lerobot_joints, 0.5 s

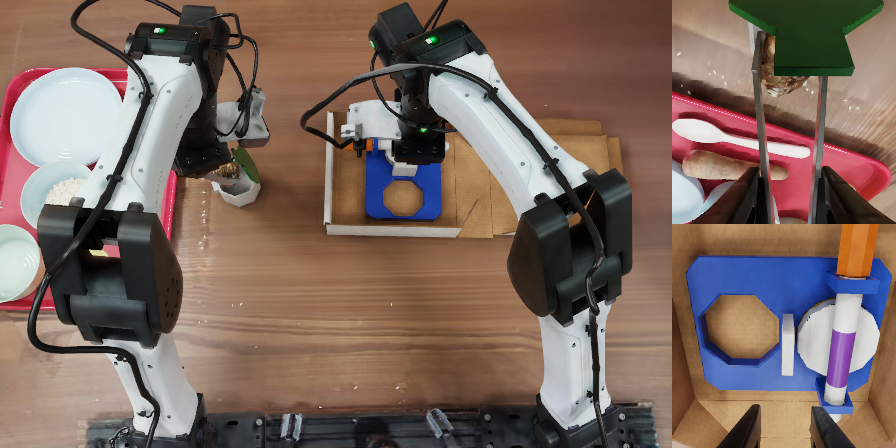R joints 26 126 113 -76 1 -62, 392 -70 114, 1 -1 -100, 100 -6 1, 23. L joints -9 118 102 -80 -11 60, 373 238 133, -8 19 -98, -92 -38 0, 29. Camera 45 44 905, 29 0 -96, -2 -100 -1
{"right_j1.pos": 26.0, "right_j2.pos": 126.4, "right_j3.pos": 112.8, "right_j4.pos": -75.9, "right_j5.pos": 0.8, "right_j6.pos": -61.9, "right_grip.pos": 24, "left_j1.pos": -8.7, "left_j2.pos": 118.2, "left_j3.pos": 102.3, "left_j4.pos": -80.2, "left_j5.pos": -11.2, "left_j6.pos": 60.3, "left_grip.pos": 31}

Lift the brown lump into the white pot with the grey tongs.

{"right_j1.pos": 26.0, "right_j2.pos": 126.4, "right_j3.pos": 112.8, "right_j4.pos": -75.9, "right_j5.pos": 0.8, "right_j6.pos": -61.9, "right_grip.pos": 24, "left_j1.pos": -9.7, "left_j2.pos": 119.4, "left_j3.pos": 97.7, "left_j4.pos": -74.7, "left_j5.pos": -11.0, "left_j6.pos": 59.7, "left_grip.pos": 27}
